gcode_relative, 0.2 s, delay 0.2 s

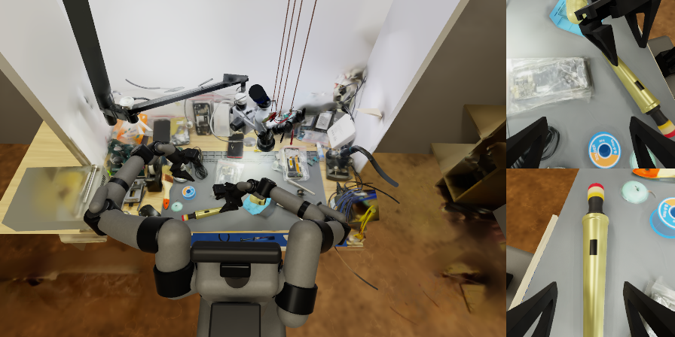R 360 100 79, -23 69 -69, 95 32 0, 59. L 457 203 172, -18 -64 -75, -96 27 0, 73. Camera -172 -24 1172, 55 -1 -84, 3 -100 3

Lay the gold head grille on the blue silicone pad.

T1 G91 G1 X0.2 Y0.1 Z0.8 A0.0 B0.0 C0.0 S60.5
T2 G91 G1 X0.0 Y0.0 Z0.0 A0.0 B0.0 C0.0 S73.8
